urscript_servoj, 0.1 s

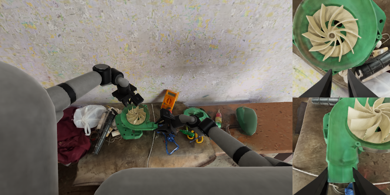R joints -1 24 -25 -85 -11 -10 -59, 461 9 94, 5 86 -51, 100 -2 7, 32. L joints -39 34 -45 -78 -39 -19 -75, 544 154 178, -3 -6 -100, -71 71 -2, 22. Torso joints 459. Base. Camera 66 59 728, 69 0 -73, -1 -100 -1
servoj([-0.0198, 0.4249, -0.4422, -1.4784, -0.1881, -0.1694, -1.0258]) # right
rq_move(164) # right
servoj([-0.6838, 0.5856, -0.7799, -1.3611, -0.6811, -0.3390, -1.3173]) # left
rq_move(193) # left
set_torso([0.459])
set_base([0.000, 0.000, 0.0000])

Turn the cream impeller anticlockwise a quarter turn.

servoj([-0.0201, 0.4260, -0.4385, -1.4730, -0.1932, -0.1750, -1.0283]) # right
rq_move(255) # right
servoj([-0.6916, 0.5613, -0.7802, -1.3158, -0.7319, -0.4358, -1.3032]) # left
rq_move(207) # left
set_base([0.000, 0.000, 0.0005])
